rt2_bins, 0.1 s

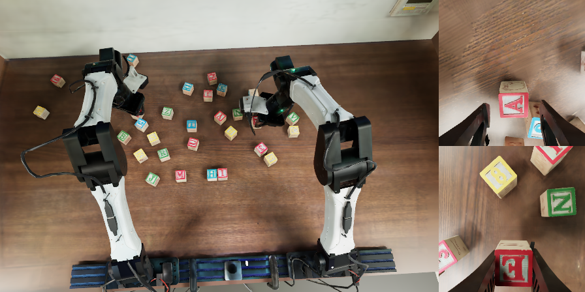R 431 -101 58, -3 40 -92, 100 3 -2, 29. L 498 296 48, 11 -6 -99, -39 -92 1, 49. Camera 22 31 908, 36 -1 -93, -4 -100 -1

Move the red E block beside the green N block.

0 128 128 124 128 128 128 221 128 128 125 128 128 128 129
